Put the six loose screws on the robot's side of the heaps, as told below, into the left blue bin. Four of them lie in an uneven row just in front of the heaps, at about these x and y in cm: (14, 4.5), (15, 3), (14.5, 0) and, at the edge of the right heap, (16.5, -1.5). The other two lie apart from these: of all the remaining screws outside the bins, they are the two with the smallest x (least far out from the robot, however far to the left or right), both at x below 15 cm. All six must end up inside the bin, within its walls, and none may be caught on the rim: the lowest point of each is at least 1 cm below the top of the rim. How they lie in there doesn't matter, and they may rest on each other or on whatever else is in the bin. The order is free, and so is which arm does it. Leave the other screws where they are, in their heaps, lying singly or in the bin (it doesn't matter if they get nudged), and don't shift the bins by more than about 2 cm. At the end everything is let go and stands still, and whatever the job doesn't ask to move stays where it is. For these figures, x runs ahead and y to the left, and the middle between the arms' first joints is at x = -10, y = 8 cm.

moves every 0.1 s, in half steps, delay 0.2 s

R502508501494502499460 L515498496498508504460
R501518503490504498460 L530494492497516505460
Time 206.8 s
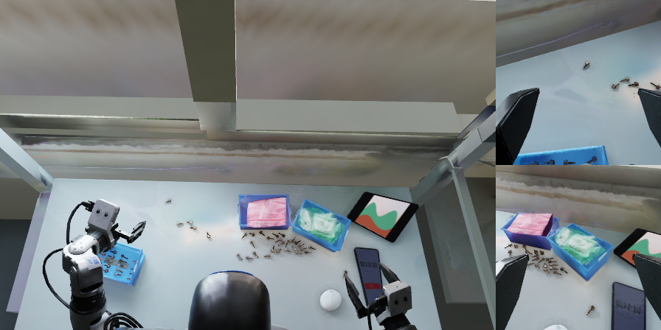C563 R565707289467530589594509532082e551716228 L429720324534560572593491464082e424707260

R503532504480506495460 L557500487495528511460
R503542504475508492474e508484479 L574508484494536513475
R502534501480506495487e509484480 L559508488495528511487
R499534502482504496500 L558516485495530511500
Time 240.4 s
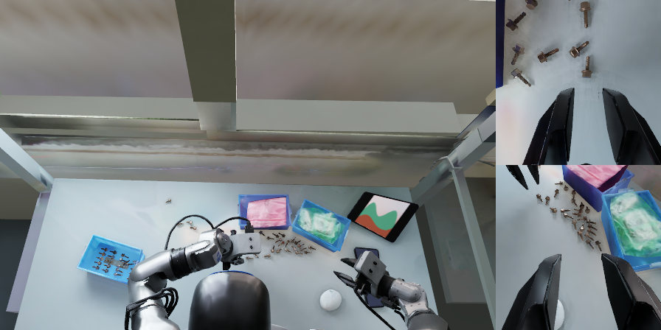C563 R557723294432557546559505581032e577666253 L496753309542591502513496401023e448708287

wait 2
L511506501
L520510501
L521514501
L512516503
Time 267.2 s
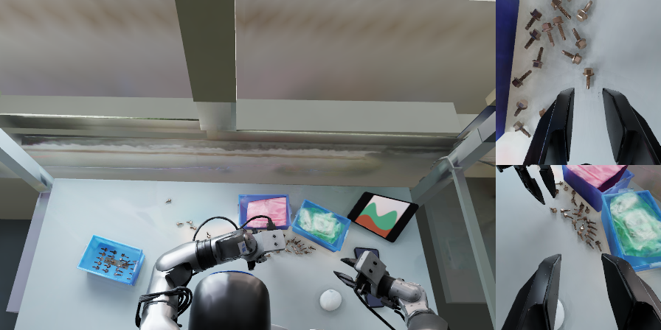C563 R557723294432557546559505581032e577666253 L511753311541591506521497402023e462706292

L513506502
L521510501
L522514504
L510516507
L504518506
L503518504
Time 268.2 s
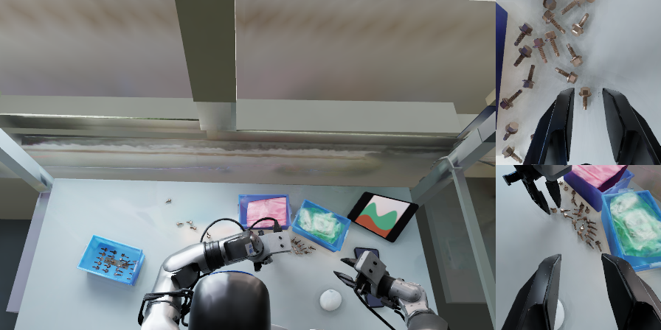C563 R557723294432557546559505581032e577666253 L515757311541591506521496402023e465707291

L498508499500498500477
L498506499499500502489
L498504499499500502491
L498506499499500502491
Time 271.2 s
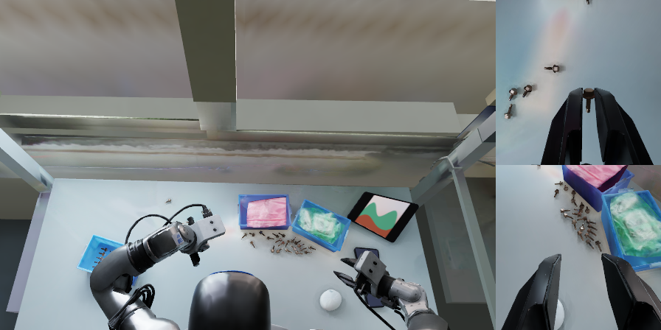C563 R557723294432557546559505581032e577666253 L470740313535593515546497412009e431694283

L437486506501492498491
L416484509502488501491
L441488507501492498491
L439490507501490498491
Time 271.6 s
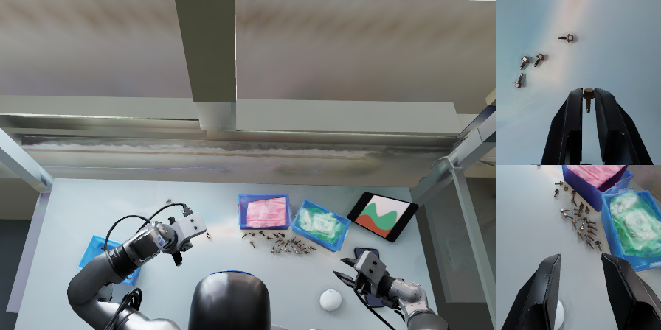C563 R557723294432557546559505581032e577666253 L459738312534593516551496414009e424688276

L432488508501490498491
L414486508502486501491
L436488509502490501491
L435488507502490501491
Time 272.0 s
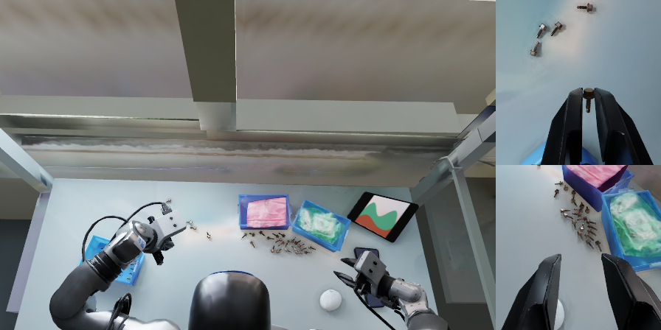C563 R557723294432557546559505581032e577666253 L448737312533593517556495417009e421683269

L427488505502488501491
L408488503503484504491
L431488505504490502491
L431488500504490502491
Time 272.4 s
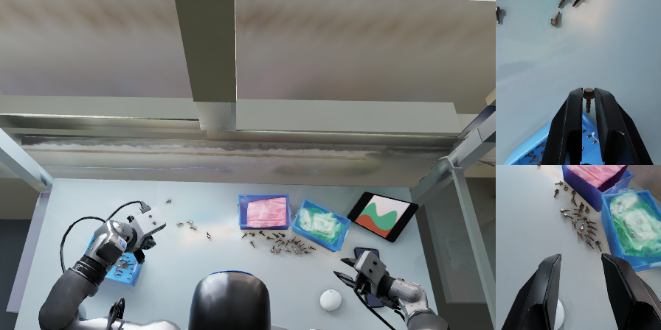C563 R557723294432557546559505581032e577666253 L436736312532593518561495421009e419679265

L422490496502488501491
L407490491501484503491
L428490497503488504491
L430506493503488504491
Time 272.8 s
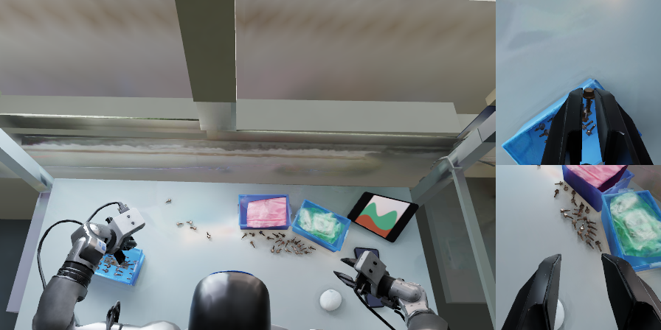C563 R557723294432557546559505581032e577666253 L425735311531593520566495425009e419677261

L428524488503486504491
L421534485501484503491
L442522492504488502491
L463526498504490502491
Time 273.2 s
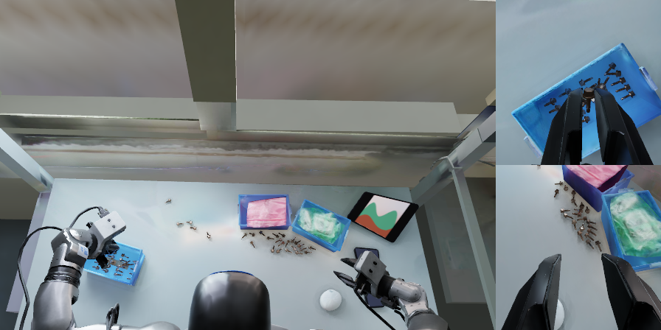C563 R557723294432557546559505581032e577666253 L414739308528594521570495429009e418677261

L477530498501490503491
L483536499501490503491
L481528498501490503491
L481522498501490503491
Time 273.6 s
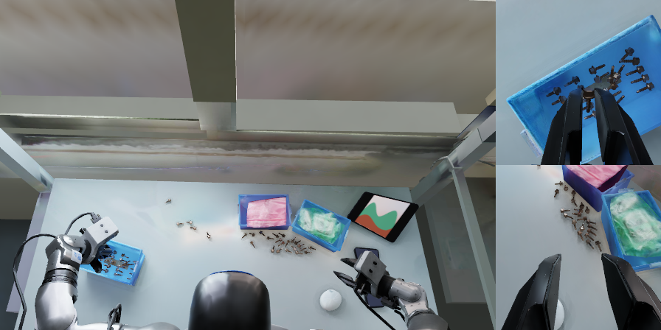C563 R557723294432557546559505581032e577666253 L411746308527594522573495431009e418680261

L483516499501492503491
L486514498501492503491
L486512498501492503491
L486512498501492503491
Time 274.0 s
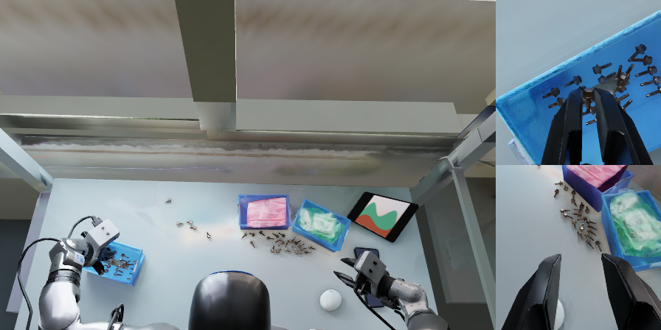C563 R557723294432557546559505581032e577666253 L410750307526594523574495433009e418683262

L485512499501494503491
L485508499501494503491
L484502497
L484496497
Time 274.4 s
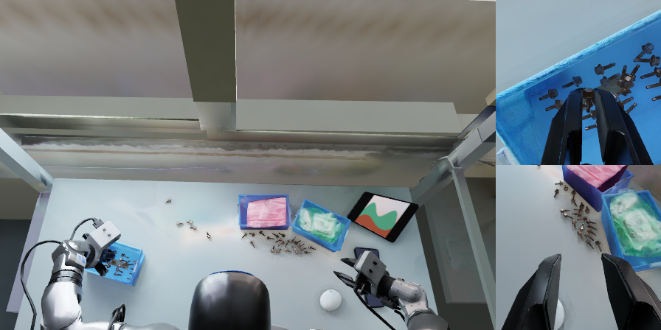C563 R557723294432557546559505581032e577666253 L410753308526594523576495435009e418684263

L486496498
L485494499
L486494498
L489496499
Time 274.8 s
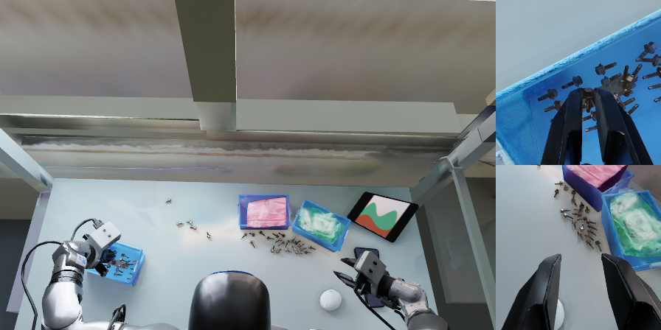C563 R557723294432557546559505581032e577666253 L410753307525594524576496435009e418685263

L494496499
L497496501
hold
hold
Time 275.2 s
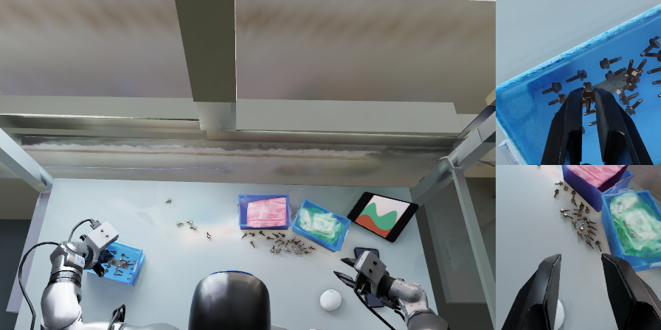C563 R557723294432557546559505581032e577666253 L408752307524594524577496436009e418684262

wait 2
L499498502500500500515
L500498500500500500515
L500476500501502498512
L499454502503504499500
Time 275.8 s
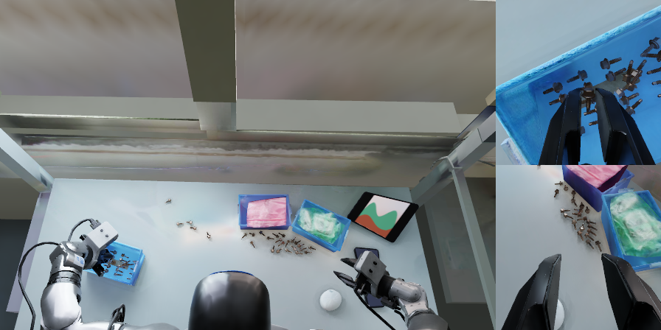C563 R557723294432557546559505581032e577666253 L408752307524594524577497436021e418683262

L521422508504506495500
L544402514505510494500
L569424517504510491500
L582458519502508492500
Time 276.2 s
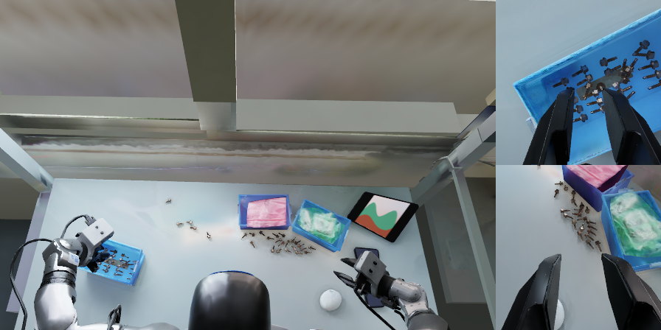C563 R557723294432557546559505581032e577666253 L409740308525593526575499434023e418678261

L591484519500508491500
L559490515
L562500510502504496500
L568506510504504497500
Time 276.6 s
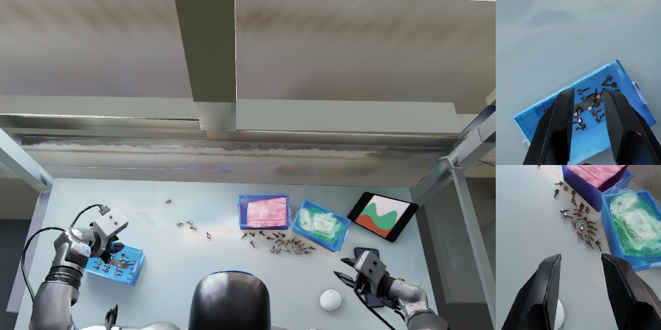C563 R557723294432557546559505581032e577666253 L423735311530592525572496431023e419675260

L590508512504508495500
L565506509502506496500
L564506506502506496500
L571510505504506497500
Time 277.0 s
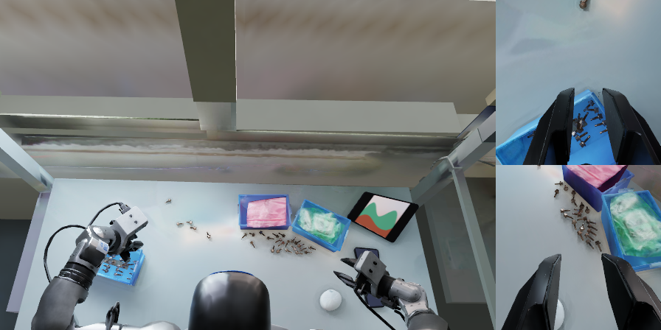C563 R557723294432557546559505581032e577666253 L434736313532591526570495429023e419677262

L589512505504508495500
L564508501502506496500
L562508501502506496500
L568510501504506497500
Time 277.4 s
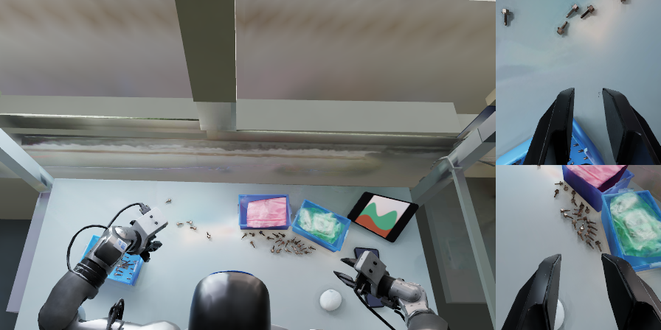C563 R557723294432557546559505581032e577666253 L445738313534590526568495427023e419681266

L589514500505508494500
L563508499504506497500e514542527
L563508499504506497500e518546528
L568508501505506498500
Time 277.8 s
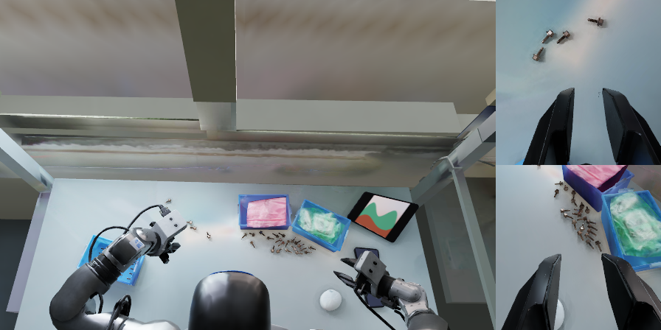C563 R557723294432557546559505581032e577666253 L457741313537589526566494425023e422687271

L584512500506508496500
L560506500504506497500
L561508498504506497500
L567510499506506496500
